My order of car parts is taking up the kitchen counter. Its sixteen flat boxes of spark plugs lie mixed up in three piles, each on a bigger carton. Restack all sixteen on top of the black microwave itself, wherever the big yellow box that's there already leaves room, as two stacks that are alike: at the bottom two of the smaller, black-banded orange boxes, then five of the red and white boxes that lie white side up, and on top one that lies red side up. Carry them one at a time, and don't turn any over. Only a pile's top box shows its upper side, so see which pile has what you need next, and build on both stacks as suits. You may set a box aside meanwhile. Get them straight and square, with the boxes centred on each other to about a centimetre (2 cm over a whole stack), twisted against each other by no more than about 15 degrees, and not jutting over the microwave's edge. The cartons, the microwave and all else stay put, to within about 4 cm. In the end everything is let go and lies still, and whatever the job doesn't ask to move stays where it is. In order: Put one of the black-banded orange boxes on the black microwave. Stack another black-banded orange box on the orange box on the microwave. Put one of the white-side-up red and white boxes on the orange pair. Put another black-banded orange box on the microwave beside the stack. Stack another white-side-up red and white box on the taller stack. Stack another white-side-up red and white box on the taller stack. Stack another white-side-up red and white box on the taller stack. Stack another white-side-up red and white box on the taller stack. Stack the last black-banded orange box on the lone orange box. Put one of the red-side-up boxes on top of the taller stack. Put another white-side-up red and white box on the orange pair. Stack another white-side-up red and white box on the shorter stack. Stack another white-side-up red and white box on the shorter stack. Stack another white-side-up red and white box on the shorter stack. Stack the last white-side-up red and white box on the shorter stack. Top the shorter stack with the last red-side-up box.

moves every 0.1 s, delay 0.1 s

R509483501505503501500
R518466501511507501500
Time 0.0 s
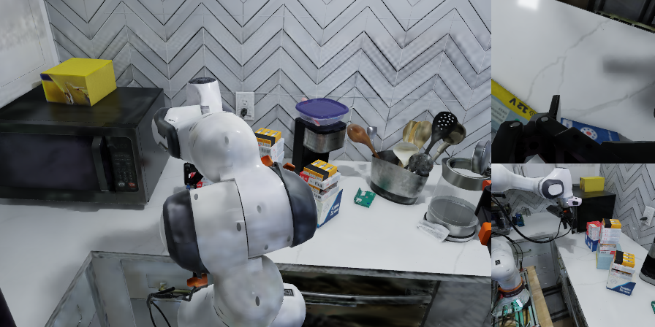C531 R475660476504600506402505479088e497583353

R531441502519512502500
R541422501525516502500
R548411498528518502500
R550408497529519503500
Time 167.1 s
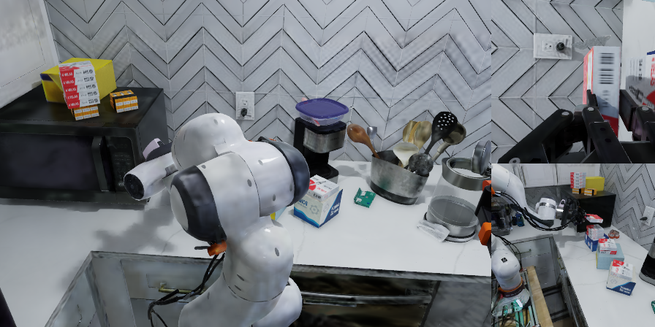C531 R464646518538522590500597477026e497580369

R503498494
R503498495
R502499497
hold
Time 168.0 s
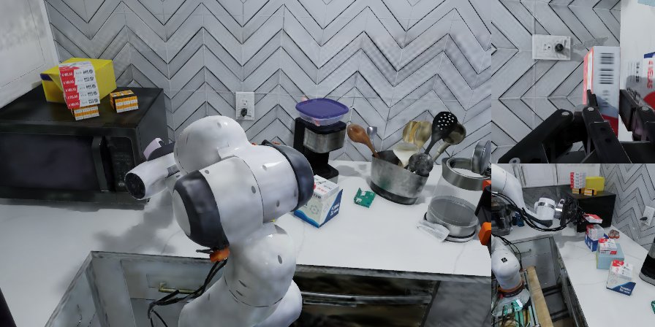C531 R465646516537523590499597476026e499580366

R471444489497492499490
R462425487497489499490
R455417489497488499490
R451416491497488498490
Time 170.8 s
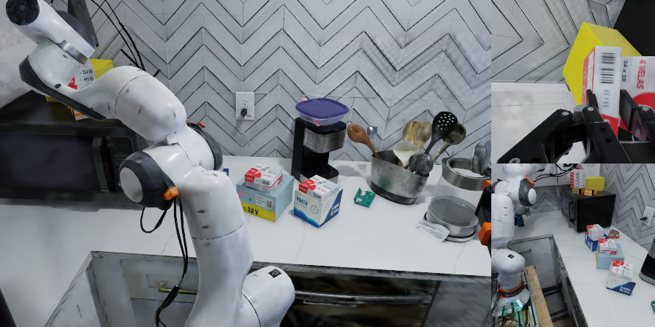C531 R370568535485543589528588462027e463596411

R497510507498502502490
R498506505
R500501502
R502498500
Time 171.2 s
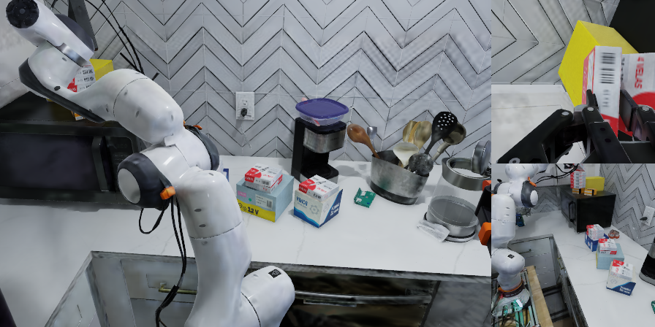C531 R369572537486545588526588460027e461598413

R502497500
R502498500
hold
hold
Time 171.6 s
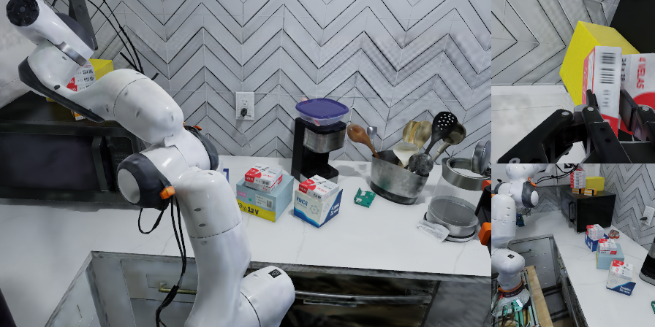C531 R369571537486544588525588460027e461598413

hold
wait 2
R500504499502502497490
R501507499504504495490
R500508498503504496490
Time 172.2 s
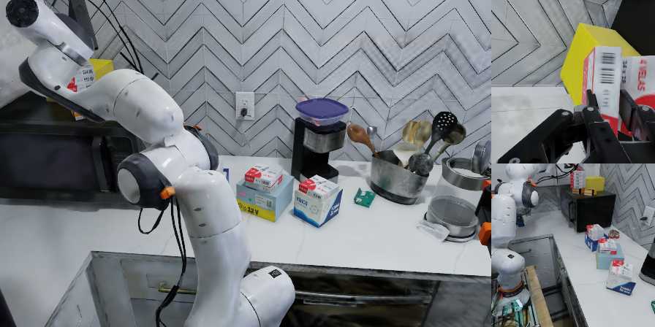C531 R370571538487543589526588461027e461598413

R499508496501502497490
R501505494500501498540
R504502492500501499540
R507500487500501499540
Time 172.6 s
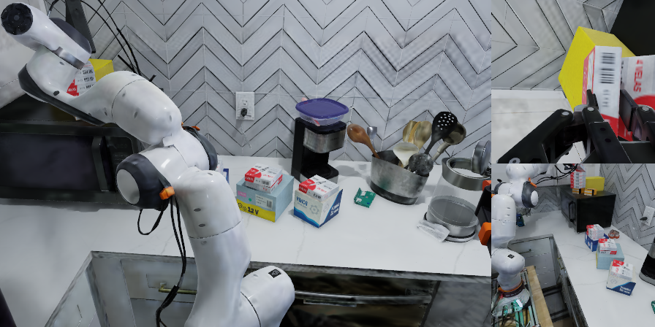C531 R369573538490542590528588462030e461598412

R510501481500501499535
R517501477500500499526
R523502474500500499517
R520502481500500499509
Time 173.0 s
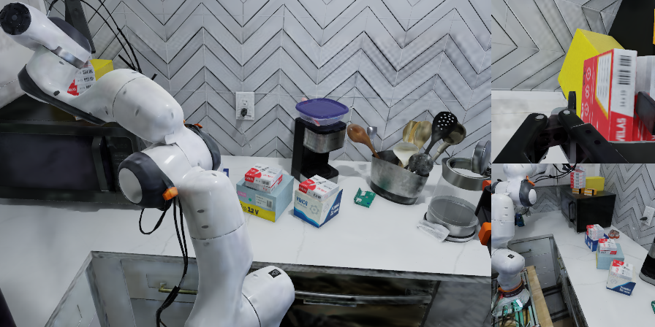C531 R371572534491542590527588462064e463596410

R516505490
R507508505
R499510516
R494509520
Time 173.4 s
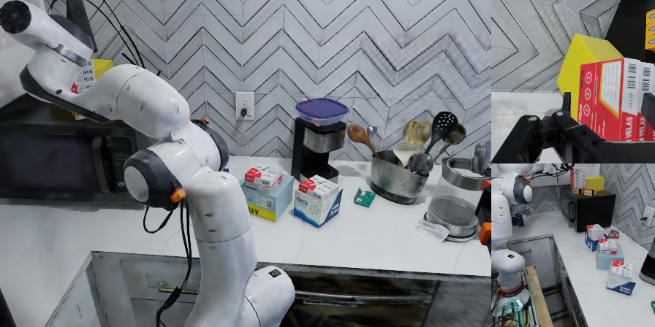C531 R374571531492542590528588461069e467592406

R490507522
R491503517
R493502513
R495500508
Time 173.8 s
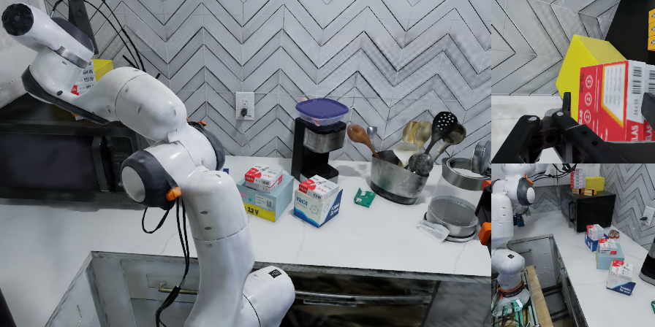C531 R373573535492542590526588461069e465594409

R496500505
R497500504
R497501504
R497501503
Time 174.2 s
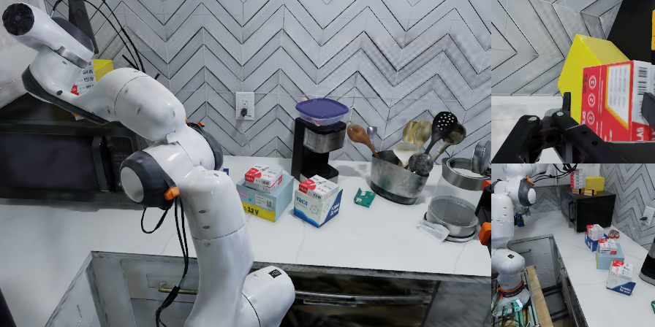C531 R373572536492542590527588461069e464595410

R496502502
R496501500
R496501499
R497501499
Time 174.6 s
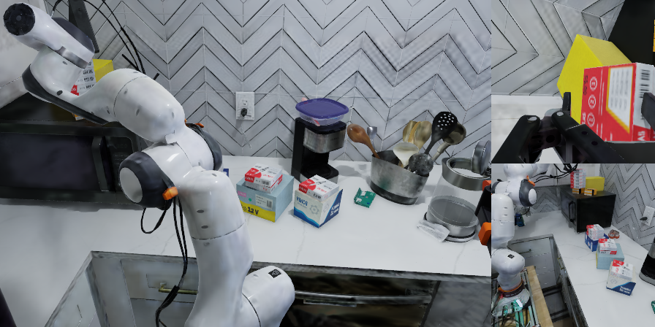C531 R372572537492542590528588462069e463596411

hold
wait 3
R505499493
R508497486
R517489471500500500519
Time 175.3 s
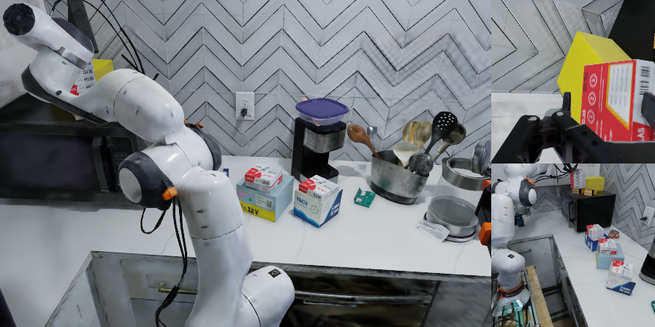C531 R371572537491542590528588462069e463596410

R526482457500500500519
R539498459497504500517
R550519465495507500508
R565547474492512500500
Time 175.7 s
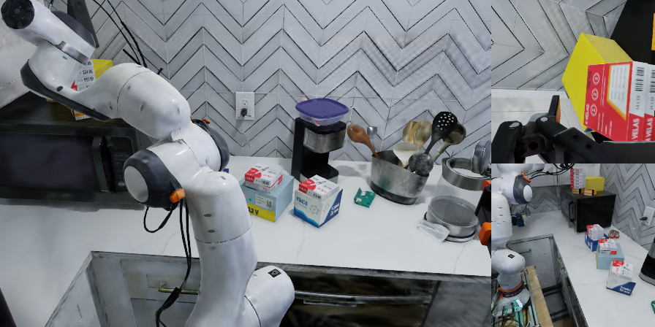C531 R375567530490541590528588463088e468591405

R577567479490515500500
R585576480489517500500
R588578477489517500500
R588578474490517501500
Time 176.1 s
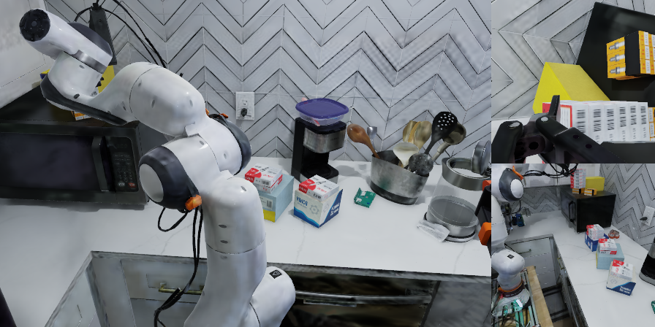C531 R392582528501549587523585452088e478585396

R588577472490517501500
R587576471490517501500
R586575470490517501500
R585574471491516501500
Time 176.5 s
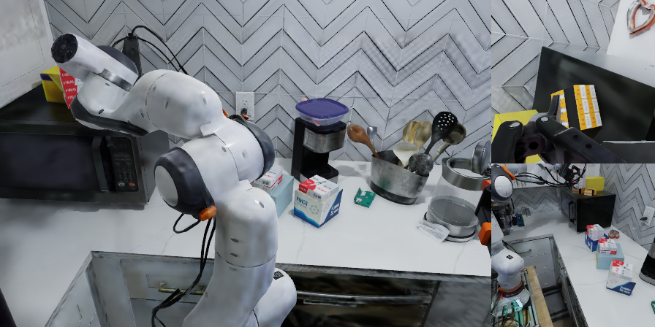C531 R415603526515559580514579440088e487581388

R584574471491516501500
R583573471491516501500
R581573472492516501500
R577569473493515502500
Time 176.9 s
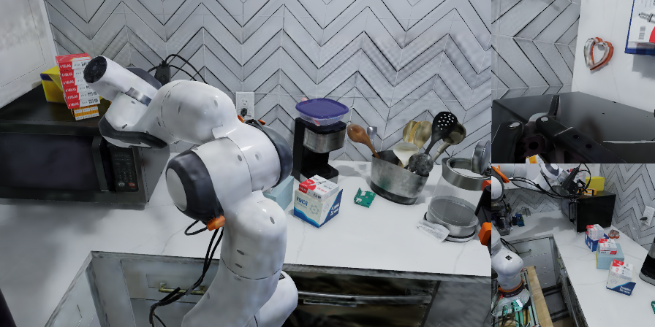C531 R438623523527567570503572430088e493580382

R573566474494513502500
R561555475496509501500
R550545476499505501500
R533528478501503501500
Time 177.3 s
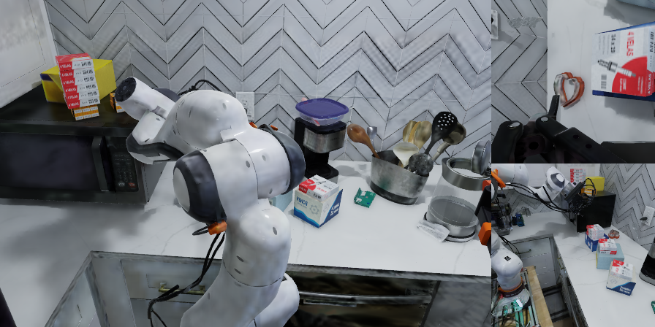C531 R457641520533572561494566425088e497580379

R521515481
R513507483
R510503485503501498500
R509504487502501498500
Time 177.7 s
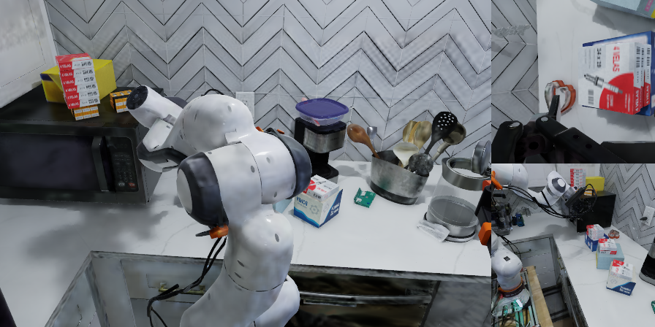C531 R461646518533573560492565425088e499580376

R509504487502501498500
R508504488
R506503491
R503502494
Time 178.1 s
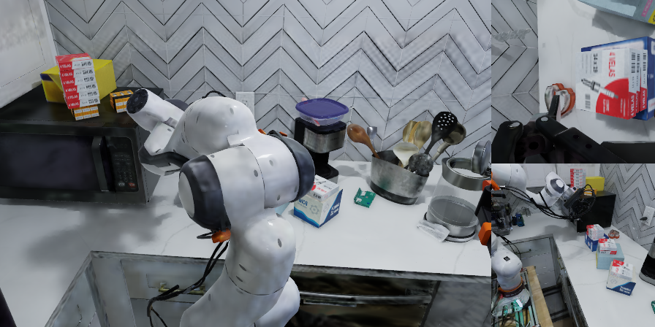C531 R463646516534572561493566426088e500580374

R501501498
hold
R499501503
R499501503
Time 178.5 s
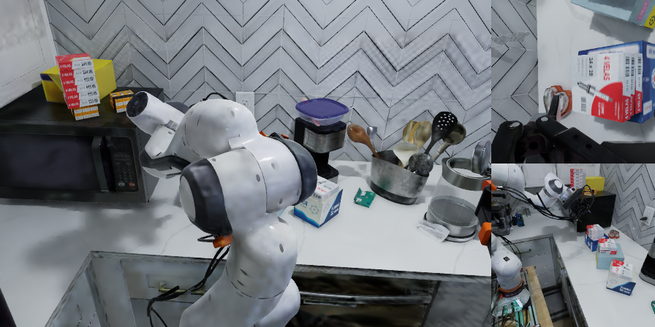C531 R464646514534571561493567426088e500580372

R499501503
R499501503
R499501503
R499501503
R499500503
R499500502
R499499502
R499498502
R500498502
hold
